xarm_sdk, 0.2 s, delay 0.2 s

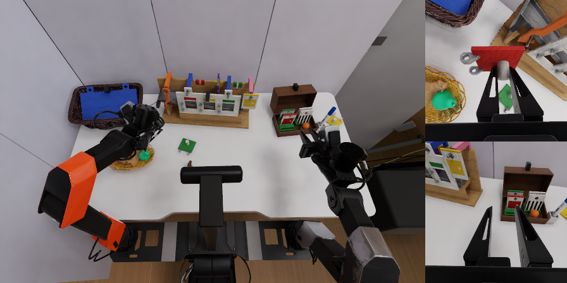R 278 -312 231, 95 18 -26, 18 -98 0, 28. L 367 219 168, 77 6 -63, 39 -83 40, 14. Camera -113 -1 855, 50 -1 -87, -1 -100 0
right.set_servo_cartesian([278.3, -311.5, 231.0, -179.6, -75.2, 10.1])
right.set_gripper_position(254)
left.set_servo_cartesian([366.7, 219.4, 167.8, 147.8, -41.6, 47.6])
left.set_gripper_position(131)

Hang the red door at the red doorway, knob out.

right.set_servo_cartesian([278.1, -311.7, 231.2, -179.6, -75.2, 10.1])
left.set_servo_cartesian([382.6, 125.1, 151.5, 169.0, -54.9, 11.3])
left.set_gripper_position(0)
